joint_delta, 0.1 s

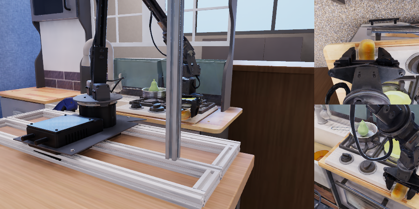R joints -32 6 42 2 41 -30, 210 -127 21, 1 -1 -100, 5 100 -1, 47. Camera -412 -408 191, 84 50 -21, 52 -86 0

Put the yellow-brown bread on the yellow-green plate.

R501512500498491501499
